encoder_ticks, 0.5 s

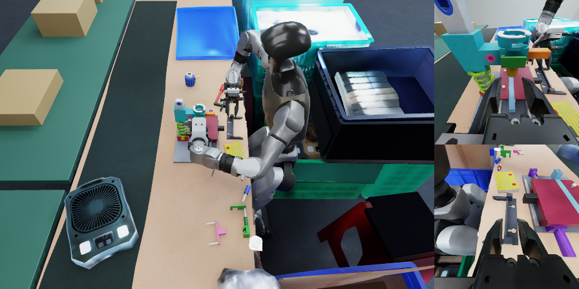R joints -56 -81 115 2 44 -50 24, 151 -123 44, 6 86 -50, 100 -5 3, 23. L joints -50 46 -42 15 -41 0 -62, 290 5 126, -1 -96 -29, -100 2 -5, 34. Camera 260 737 948, -3 -61 -79, -100 5 0
1408,1128,3352,2074,2543,1474,2325,23,1485,2569,1573,2224,1581,2049,1337,34

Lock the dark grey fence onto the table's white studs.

1437,1131,3363,2070,2542,1473,2292,24,1485,2569,1573,2224,1581,2049,1337,35
